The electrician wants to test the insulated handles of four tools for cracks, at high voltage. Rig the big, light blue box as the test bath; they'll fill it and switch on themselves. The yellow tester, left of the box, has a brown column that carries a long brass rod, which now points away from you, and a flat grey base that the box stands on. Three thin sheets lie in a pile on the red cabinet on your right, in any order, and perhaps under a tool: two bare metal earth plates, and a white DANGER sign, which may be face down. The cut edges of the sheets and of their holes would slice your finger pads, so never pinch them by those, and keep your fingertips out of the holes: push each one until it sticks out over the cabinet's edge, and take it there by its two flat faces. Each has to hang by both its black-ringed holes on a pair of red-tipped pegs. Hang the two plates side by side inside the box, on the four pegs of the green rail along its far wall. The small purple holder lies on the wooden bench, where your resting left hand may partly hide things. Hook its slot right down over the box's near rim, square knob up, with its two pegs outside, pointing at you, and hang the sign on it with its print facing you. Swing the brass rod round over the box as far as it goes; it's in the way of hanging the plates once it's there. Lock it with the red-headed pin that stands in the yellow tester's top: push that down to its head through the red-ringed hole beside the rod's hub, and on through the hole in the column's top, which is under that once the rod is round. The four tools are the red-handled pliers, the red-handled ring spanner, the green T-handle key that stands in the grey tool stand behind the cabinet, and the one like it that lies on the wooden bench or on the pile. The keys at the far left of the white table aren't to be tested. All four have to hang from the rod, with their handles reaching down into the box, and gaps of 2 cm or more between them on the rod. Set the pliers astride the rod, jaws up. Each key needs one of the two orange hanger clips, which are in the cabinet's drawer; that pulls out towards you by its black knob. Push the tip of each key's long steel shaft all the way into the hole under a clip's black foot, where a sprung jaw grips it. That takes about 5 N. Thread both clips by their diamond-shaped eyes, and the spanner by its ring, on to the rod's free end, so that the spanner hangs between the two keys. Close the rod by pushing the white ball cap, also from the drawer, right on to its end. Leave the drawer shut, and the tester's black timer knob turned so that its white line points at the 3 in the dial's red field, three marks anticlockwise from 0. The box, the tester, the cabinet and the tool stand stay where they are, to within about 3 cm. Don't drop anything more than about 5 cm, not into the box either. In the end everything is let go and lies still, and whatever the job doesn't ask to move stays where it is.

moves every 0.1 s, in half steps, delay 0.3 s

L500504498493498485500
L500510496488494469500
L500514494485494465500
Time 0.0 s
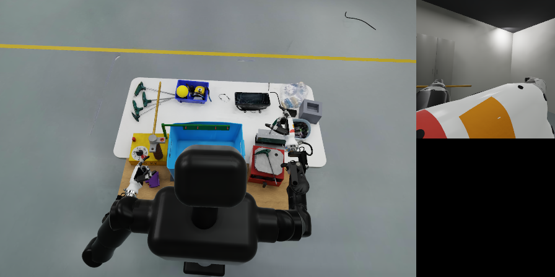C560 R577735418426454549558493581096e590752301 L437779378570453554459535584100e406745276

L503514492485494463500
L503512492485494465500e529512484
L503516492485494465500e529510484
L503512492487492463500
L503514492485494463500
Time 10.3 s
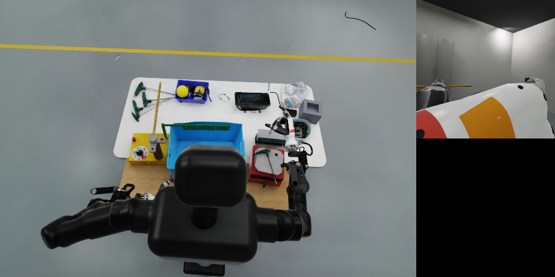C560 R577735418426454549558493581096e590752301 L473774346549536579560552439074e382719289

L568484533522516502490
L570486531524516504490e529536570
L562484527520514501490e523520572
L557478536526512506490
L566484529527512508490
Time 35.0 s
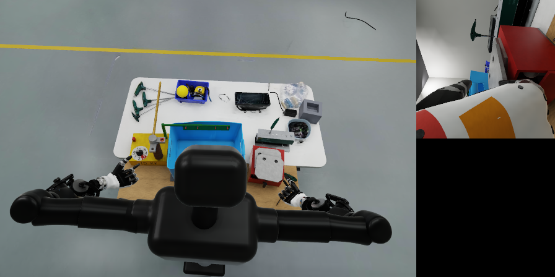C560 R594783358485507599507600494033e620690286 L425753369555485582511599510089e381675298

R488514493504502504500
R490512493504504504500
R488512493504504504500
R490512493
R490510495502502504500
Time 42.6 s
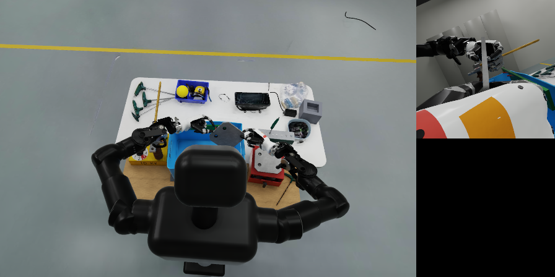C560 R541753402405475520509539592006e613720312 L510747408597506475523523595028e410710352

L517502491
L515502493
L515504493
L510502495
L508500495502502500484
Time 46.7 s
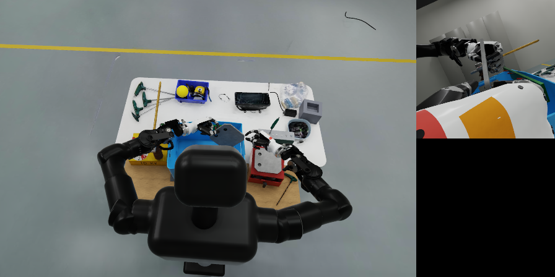C560 R548753400405474519507539592020e614719310 L517748405596506474524521595007e414712353

R510506501
R508506503
R508506503
R506506500
R504504500
hold
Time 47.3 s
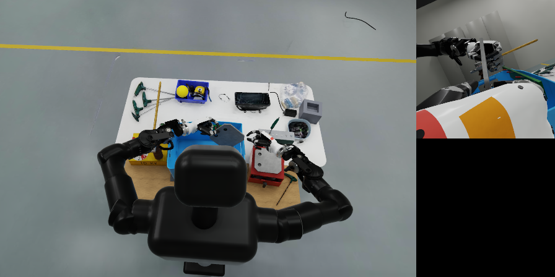C560 R549754400405474519508539592020e615719309 L517748405596506474524521595007e414712353

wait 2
R517500511490510503500 L500502502505502514498
R534500523481520509500 L500504506510506527498
R540496523479524511500 L501498508512508529498
R540498523477524508500 L503498508512506531498
R540496523477522508500 L507502509514506531498
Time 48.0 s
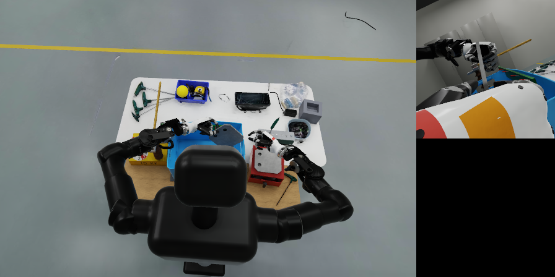C560 R553755402407474526513544589020e615718309 L517749406595514473523521595007e415710354

R538494525477522510500 L512502507514508531498
R538492525477522510500 L513510509514508531498
R538492525479522509500 L515514511514506529498
R538492527479522509500 L517522513514506529498
R536492527479522511500 L521526514514506531498
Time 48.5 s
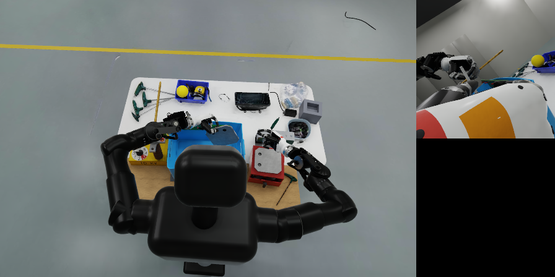C560 R564755408418475552526564572020e616715308 L516751409586543472522518596007e421701358

R540492527479524511500 L523532514514504531498
R540492527479524511500 L525534512514506531498
R536492525481520509500 L525536510512504529498
R528492522483516507500 L523530508510504523498
R521494520487514507500 L520526503507504519498
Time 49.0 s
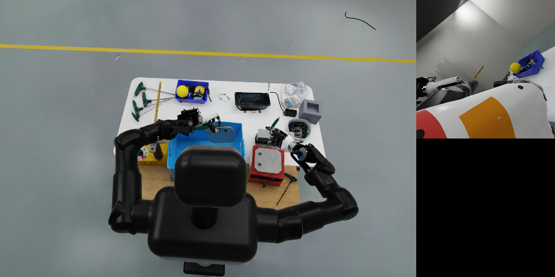C560 R575754415434481573533580550020e616713309 L519759414569569477521512597007e434697361

R507494513494508504500 L512516501503502512498e538488499
R505496508494506504500 L508506499e522484498
R507496509494506504500 L508494501
R507496511494506504500 L504498500
R505496508494504504500e499482512
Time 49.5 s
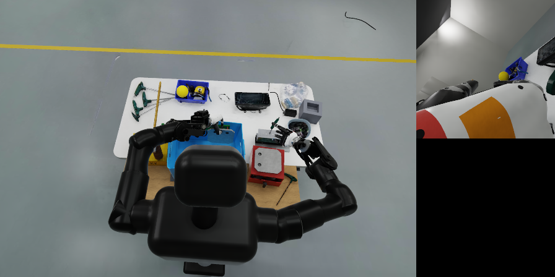C560 R582754419445488583535587535020e616711312 L522765416556580480521510597007e445696361

R505496508496504504500e499478512
R511494509496506502500
R509494509496506502500 Le506486498
R504496506 Le506484498
R498498504 L504492502
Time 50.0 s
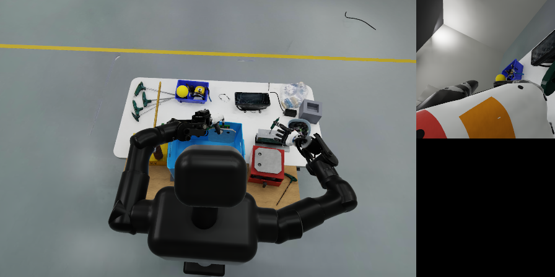C560 R584754421450492586534590528020e615708314 L523765416556581480521509597007e446695361

R496500502
R496500500
R494500500
R494500500
R496500500
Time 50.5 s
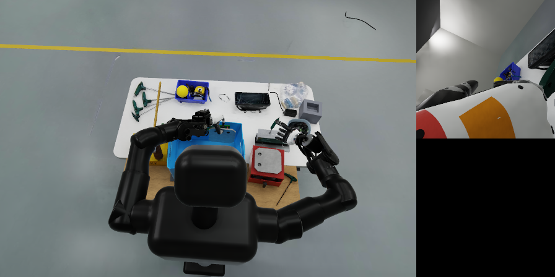C560 R586753422452493588534590526020e615708315 L523765416556581480521509597007e447693361

hold
hold
L501502510500500498498
L501506520500498496498
L499508514
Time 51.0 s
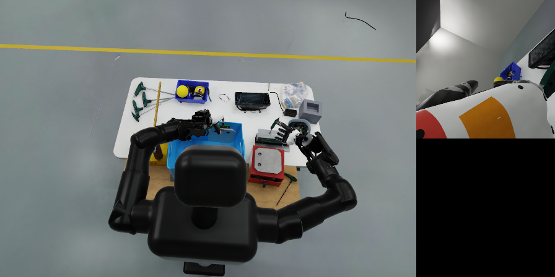C560 R585753422452493587534591526020e615708315 L522765416556581480521509597007e447693361

L497510510
L497506516
L499504512
L501504508
L499506510
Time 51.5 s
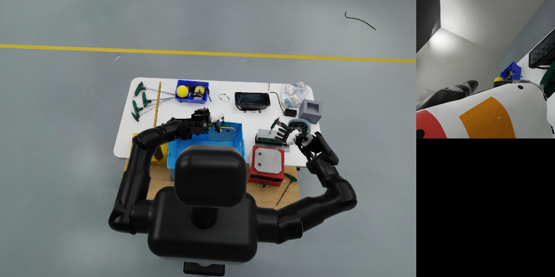C560 R585753422452493587534591526020e615708315 L522766419557580480521509597007e449695361

L499506510
L499506510
L501506510
L501504508
L500502504
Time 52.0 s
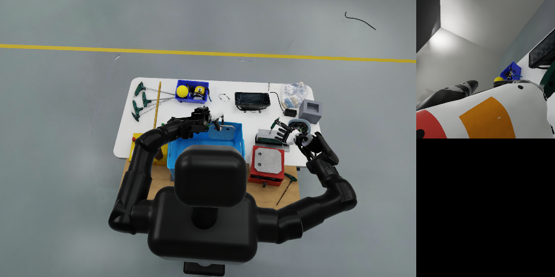C560 R585753422452493587534591526020e615708315 L522767422557580481520509597007e451696360

hold
hold
hold
R492514475492502503523 L498500502500500500514
R486530451485504507523 L498498502500500500514
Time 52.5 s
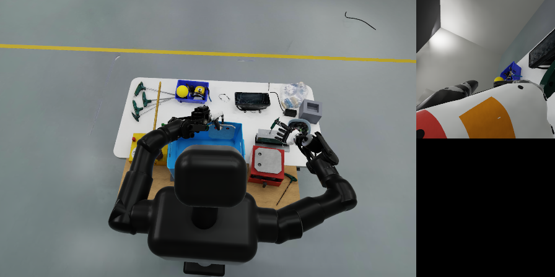C560 R585753422452493587534591526020e615708315 L522767423557580481520509598007e452697360

R488540439482504505512 L496496500500500500507
R499526462488502501500 L496498500
R497522464490502503523 L498498500500500500508
R492532449484504505523e509476481 L498500500500500500508
R488540439482504505511e509474481 L498500498500500500506
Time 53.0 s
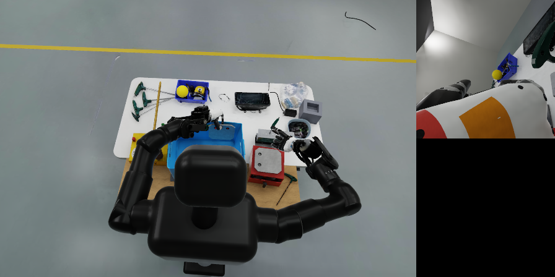C560 R582758413453499588530594517040e617707311 L522767424557580481521508597010e452697360

R498520466490502499500
R497522464490502501523 L488482501
R492532447484504505523 L475466506
R489540437480504505511 L469456514
R497524464488502501500 L479472509
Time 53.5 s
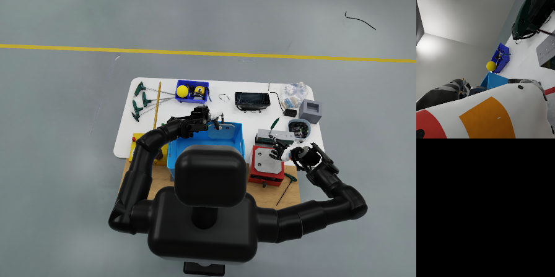C560 R578765402455507589527596506066e619704307 L522766423557580481521508597015e451696360

R502524478494502502510 L475462506500500500500
R502532478494502502510e500492502 L468448506498504500500
R498536476492502501505e500492504 L461436513
R501516488 L475458508
R500506496 L479466507500502498500
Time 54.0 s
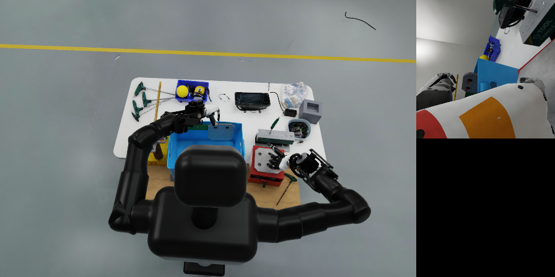C560 R576773392456515589523597495089e619703304 L516757425557580479522509597015e445691361

R502504498 L480468503
R502504498 L479466507
R502504500 L484474503
R502504500 L488480503
R502504500 L490482503500502500500
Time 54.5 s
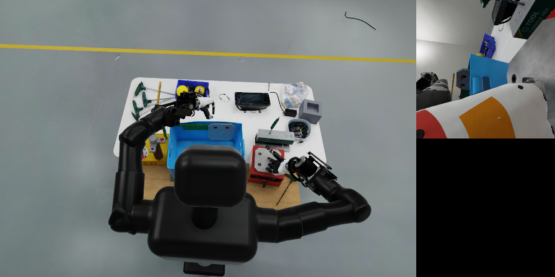C560 R576776390456517588523597492091e619702305 L509747426557579478524509597015e440685360

R502504498e500488506 L492486501
R502504498e499488508 L492486503
R504498502 L492488501
L492488501
R502506498 L496494500
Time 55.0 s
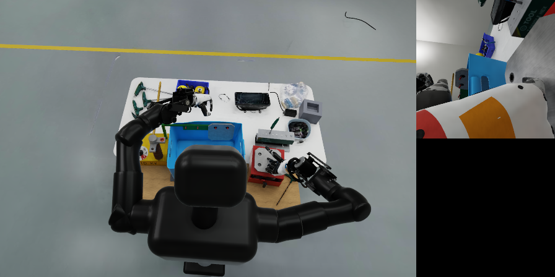C560 R575777390456517588522597492091e619702305 L507742427557579478525509596015e438682359

R502508498
hold
hold
hold
hold
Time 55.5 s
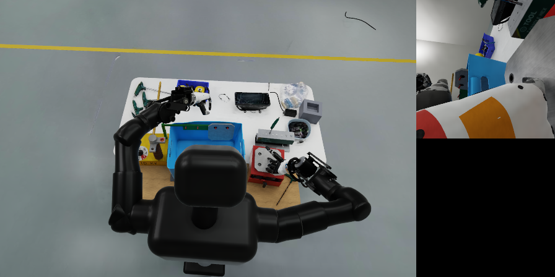C560 R576777390456517588523597492091e619701306 L506741427557579478524509597015e437681359

hold
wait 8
R498506494
R499508490
R496508474
R493508457
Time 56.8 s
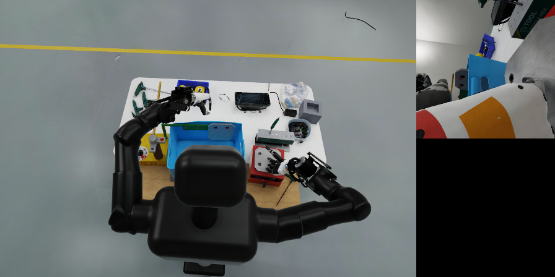C560 R576777390457517588523597493091e619701305 L506741427557579478525509596015e437681359

R492508451
R494508451
R494508451
R494508451
R495508464
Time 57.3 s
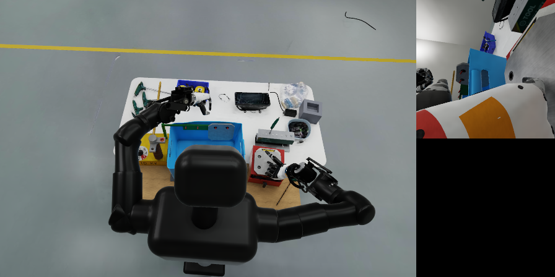C560 R574777384457516589523597494091e620699302 L506741427557579478525509596015e437681359

R498508476
R507482486496498502493
R517456493494496502493
R541458491498502504478
R558474478499508510480
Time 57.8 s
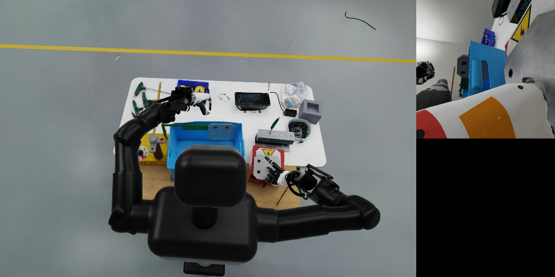C560 R573777376456517588523597493091e621695297 L506741427557579478525509596015e437681359

R550492476497508508494
R541508463499512508490
R536516448503516514489
R543526437503520516500
R529518458501514510500
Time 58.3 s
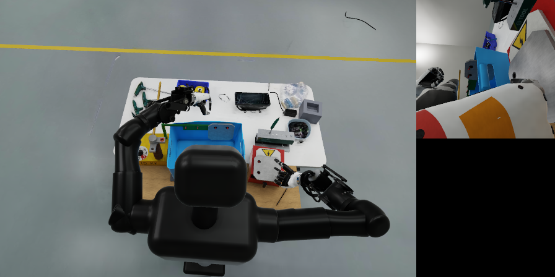C560 R583770372457516589516598490065e620688291 L506741427557579478525509596015e437681359

R519532463501514508487
R511542463507518511487
R507548460503516510500
R496542478504510506485
R489538491504508502485
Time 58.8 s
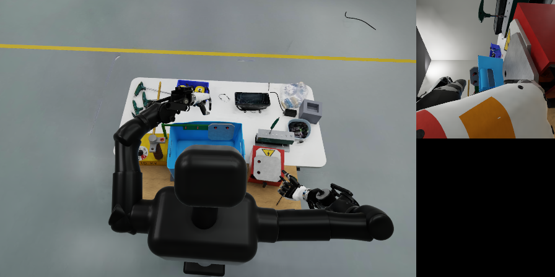C560 R589776361468507595504600494048e620685288 L506741427557579478525509596015e437681359

R484534495504506502500
R486526495
R490522495502504502500
R494516498
R494514498502502502500
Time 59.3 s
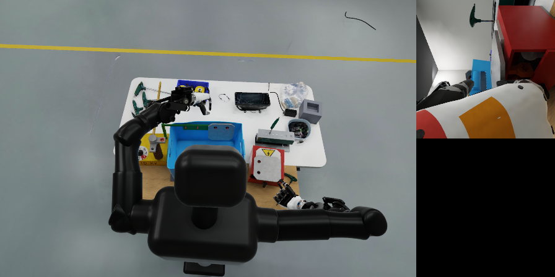C560 R588786356476503597501600497029e621693290 L506741427557579478525509596015e437681359

R494514500
R494516498502504500500
R494514498
R494508498
hold
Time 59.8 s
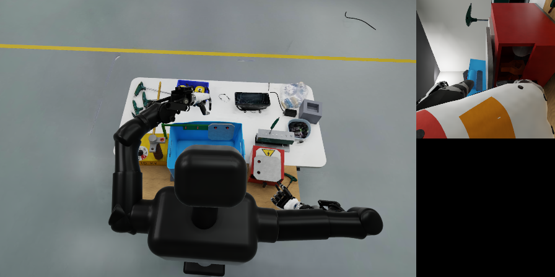C560 R586790356478501597500600499029e621697292 L506741427557579478525509596015e437681359

hold
hold
hold
hold
hold
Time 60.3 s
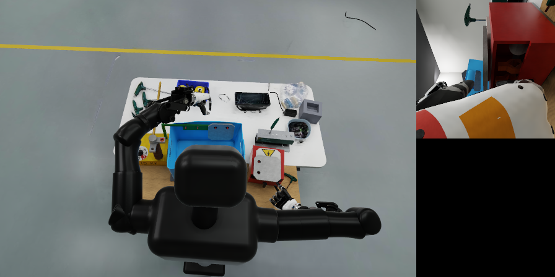C560 R586791356479501598500600499029e621699292 L506741427557579478525509596015e437681359

hold
hold
R494500528502500502494
R488500549504502502494
R487498545
R492498523
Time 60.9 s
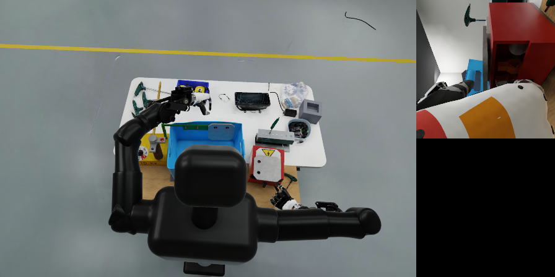C560 R586792356479501598500600499029e621700292 L506741427557579478525509596016e437681359

R497500514
R497500508500498500487
R498500506500498500487
R498500504500500498487
R496500506500500500492
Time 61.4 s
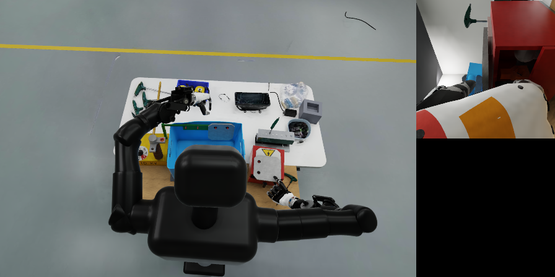C560 R584791364480499598499600501020e621702295 L506741427557579478525509596016e437681359

R496500504
hold
hold
hold
R500470500
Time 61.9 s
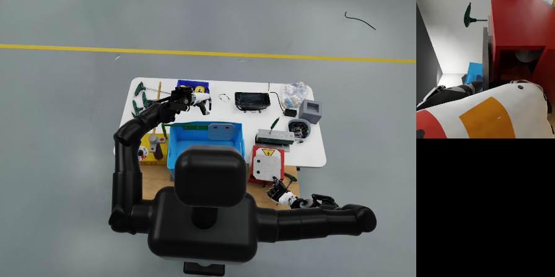C560 R583791365479499598499600501006e621702295 L506741427557579478525509596016e437681359

R500440500
R502454502
R502484502
hold
hold
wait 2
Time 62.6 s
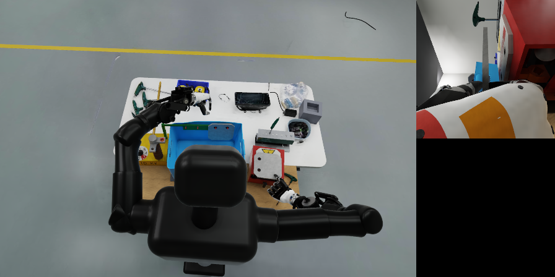C560 R583784365479499598499600501006e621697293 L506741427557579478525509596016e436681359

hold
R490480521512502503499 L512488495497496488500
R481460543524504506499 L527476488494492477500
R477464538522504508499 L519484489493492481500
R475466536522504508499 L519486489493490481500
R473460544525504508499 L527480488492488475500
R475466536520502507499 L521484488493492481500
R477466536522502508499 L519486489493492481500
R477456542527504508499 L529478486494490473500
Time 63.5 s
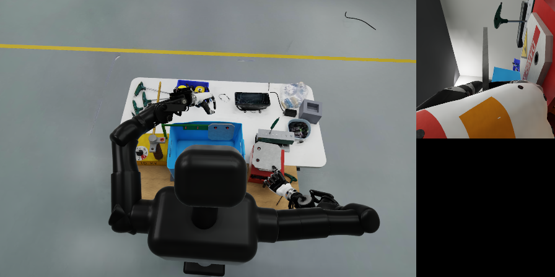C560 R579776374484480597495598519006e621700295 L512735424572566479519510598016e433682359

R480468533522502506499 L519488489495492482500
R480466533522502506499 L519488487493492481500
R479456541529506508499 L531476484492488473500
R482466529522504508499 L521488488493492481500
R482470527520502507499 L519490487493492481505e496500500
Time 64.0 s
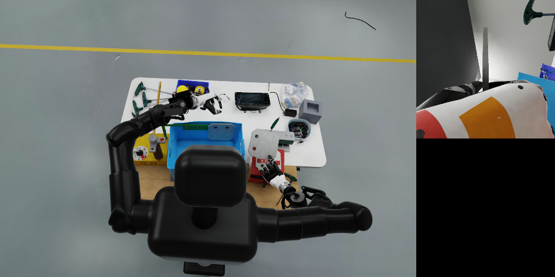C560 R574766384488460591491592539006e620707298 L519729421585550483513511598016e430684359

R481454537529504508499 L531476486492488473505e496502500
R475444540535504511499 L538470481492488469505
R473448538535504511499e477562510 L540472481490488469500
R473446536533504510499e471564508 L538480479490488469500
R478450532531506512499 L542476477490490469500
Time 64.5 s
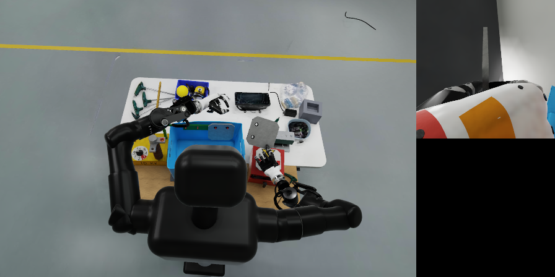C560 R570755393495439579487579560006e617716302 L527722418596527490506515599017e428685359

R476452528531504510499 L538484477490490473500
R476458524527502510499 L534486480492492477500
R481466519522502508499e468546504 L527490482493494481500
R489480511512502505499e477538488 L517496489497496490500
R495492508506502504499 L509504493
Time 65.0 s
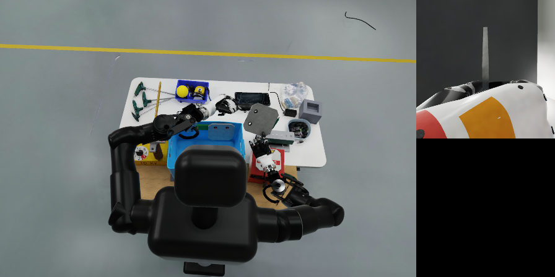C560 R564741401504418557484556581006e610729306 L536714414600500500500522598017e429691360

R491488507508502503499 L504504496
R489482507512502503499 L502502498
R489484507510500505499e476530494
R491488507508500503499e477532488
R496496504504502502499
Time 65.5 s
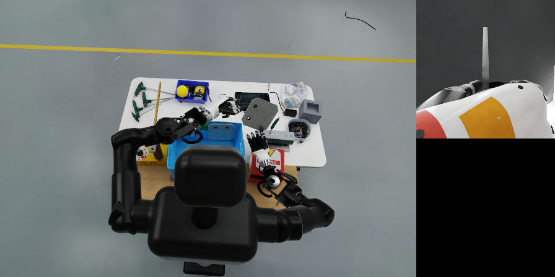C560 R561736404508412548484546587006e605736307 L539713413600493503499524597017e431694360

R496496504504502502499
R494492504506500502499
R494490506506500502499e480520497
R496494504e484518493
R500506500
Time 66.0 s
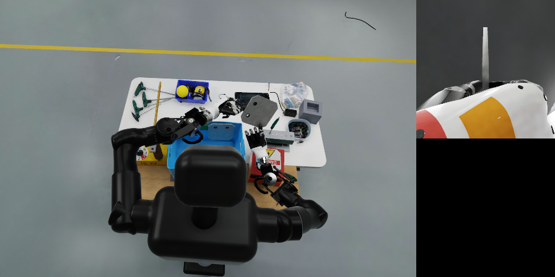C560 R560733406510410542483540590006e601741307 L539713413600493503499524597017e431694360

R498506498
hold
hold
hold
hold
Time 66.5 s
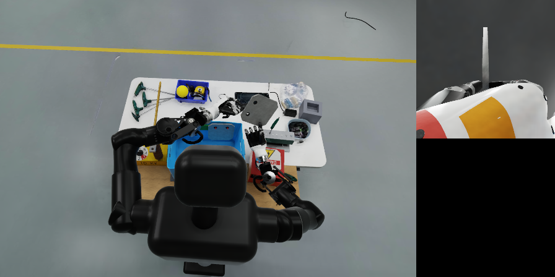C560 R560731407511409540483538591006e599743307 L539713412600493503499524597017e431694360

L512500499
L522500500
L522500500502502498500
L518498499
L516500499
L514500499
L514498501
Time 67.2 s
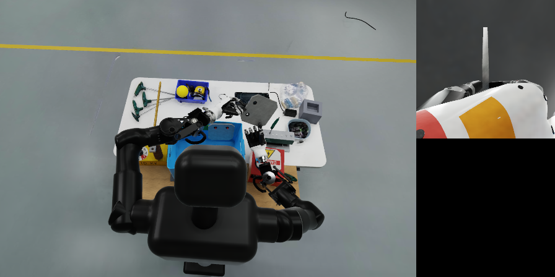C560 R559732406511409540483538591006e599744307 L542713412600492502500524597017e434694361

L512498501
L510498501502500500488
L508498503500500502488
L506496502500500502487
L504496500502500500492
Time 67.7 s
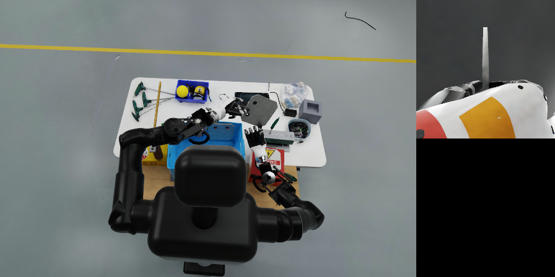C560 R559732406511409540483538591006e599744307 L546713412600492502500524597017e437695361

L502496500
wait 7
R502504498500500500518
R502508498500500500518
R502508498500500500515
R504504498500500500511
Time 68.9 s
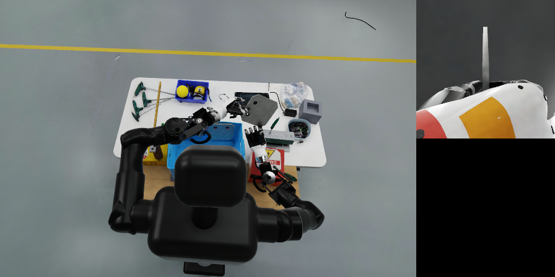C560 R559731406511409540483538591006e599744306 L547713412600493502500523597008e438695361

R500514494500500500506e487518485
R501522490e481522481
R503526490
R504514496
R504512496
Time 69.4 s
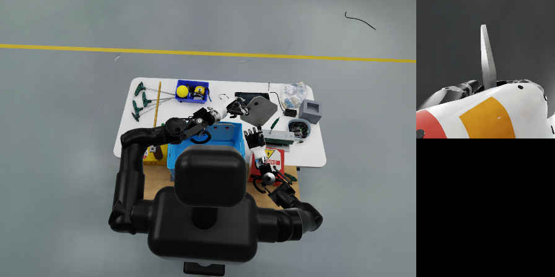C560 R559734405510409540482538591019e598745305 L547712412600493501500523597007e438695361

R502512494
R502516494
R502514496e485514487
R502514496e483516487
R504514496
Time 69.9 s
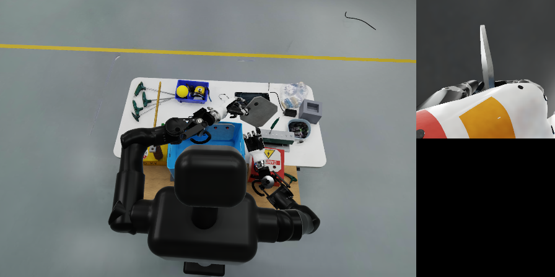C560 R558737403510409540482538591020e595747303 L547713412600493501500523597007e438695361

R504508498
R504502500
R504500500
R504500500
R504500500
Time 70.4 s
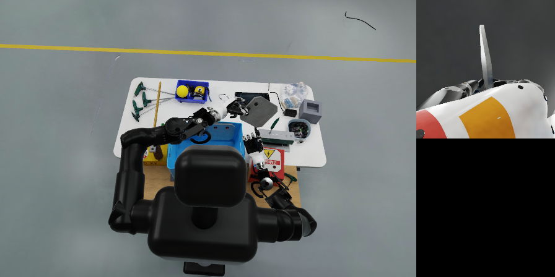C560 R558740402510409540483538591020e594749301 L547713412600493502500523597007e438694361

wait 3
R503522492498500500500 L488510499503506514498
R501544484494500498500 L476518498506510531498
R514540499480494495500 L470516502507512535498
R527520516473490492500 L470512502510512533498
R537506521471490488500 L470520502509512535498
R536506523469488488500 L472526500509512535498
R536506523469488488500 L472532498509512535498
R536502525469488486500 L472540496507514535498
